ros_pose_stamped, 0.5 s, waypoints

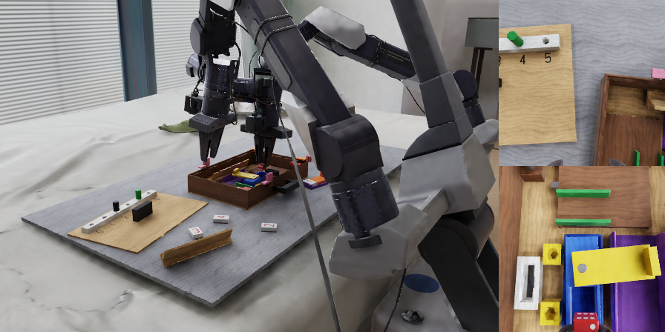R 343 8 72, 0 13 -99, 100 -2 0, 14. L 375 173 130, 18 2 -98, 12 -99 0, 29. Camera -256 941 436, 54 -78 -32, -82 -57 0
right_pose: {position: {x: 0.3429, y: 0.0082, z: 0.0722}, orientation: {x: -0.714, y: -0.697, z: -0.048, w: 0.045}}
right_gripper: {position: 0.0141}
left_pose: {position: {x: 0.3750, y: 0.1729, z: 0.1300}, orientation: {x: -0.994, y: -0.059, z: -0.090, w: 0.006}}
left_gripper: {position: 0.0290}

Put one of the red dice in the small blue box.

right_pose: {position: {x: 0.3421, y: 0.0079, z: 0.0620}, orientation: {x: -0.714, y: -0.697, z: -0.047, w: 0.047}}
right_gripper: {position: 0.0000}
left_pose: {position: {x: 0.3749, y: 0.1727, z: 0.1300}, orientation: {x: -0.994, y: -0.059, z: -0.090, w: 0.006}}
left_gripper: {position: 0.0293}
